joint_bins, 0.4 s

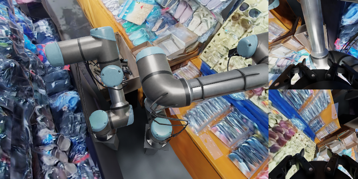R joints 17 -98 90 -90 -62 -71, 382 -549 428, 49 2 -87, 0 100 2, 88. L joints -67 -146 102 6 -85 -169, 261 120 442, 76 23 -61, -22 97 10, 88. Camera -251 -60 1032, 51 6 -86, 12 -99 0

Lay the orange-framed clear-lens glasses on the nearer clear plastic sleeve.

128 128 128 128 128 128 255 175 158 60 146 129 124 255
